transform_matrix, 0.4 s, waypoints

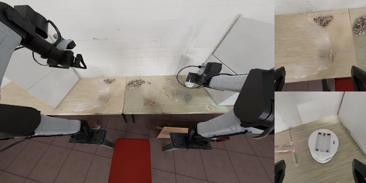R 401 -427 136, 78 -25 -58, -31 -95 0, 98. L 277 339 319, 48 -2 -88, -3 -100 0, 98. Camera -87 -13 569, 63 4 -78, 4 -100 -2
right matrix: 0.548 -0.307 0.778 0.401 -0.175 -0.952 -0.253 -0.427 0.818 0.003 -0.575 0.136; gripper: 0.098
left matrix: 0.875 -0.029 0.483 0.277 -0.023 -1.000 -0.017 0.339 0.484 0.004 -0.875 0.319; gripper: 0.098

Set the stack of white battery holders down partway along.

right matrix: 0.396 -0.323 0.860 0.440 -0.131 -0.947 -0.295 -0.450 0.909 0.004 -0.418 0.047
